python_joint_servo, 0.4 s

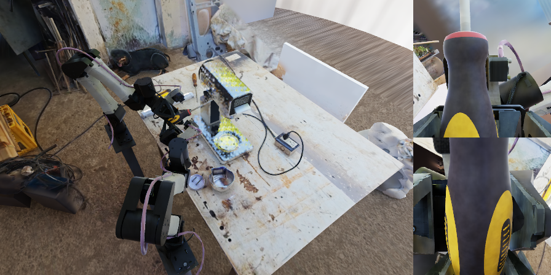R joints 49 71 18 60 -29 64, 166 8 253, 20 98 9, 49 -2 -87, 29. L joints -42 73 24 57 37 -65, 195 -4 276, 18 -98 11, -51 0 86, 54. Camera -10 -547 841, 34 55 -76, 85 -53 0
right.servo_j([0.858, 1.247, 0.308, 1.040, -0.505, 1.116])
right.gripper.move(0.029)
left.servo_j([-0.735, 1.277, 0.416, 0.998, 0.649, -1.134])
left.gripper.move(0.054)

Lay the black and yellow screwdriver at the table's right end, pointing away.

right.servo_j([0.623, 0.782, 0.185, 0.562, -0.605, 1.001])
right.gripper.move(0.000)
left.servo_j([-0.542, 0.917, 0.278, 0.638, 0.694, -1.043])
left.gripper.move(0.067)
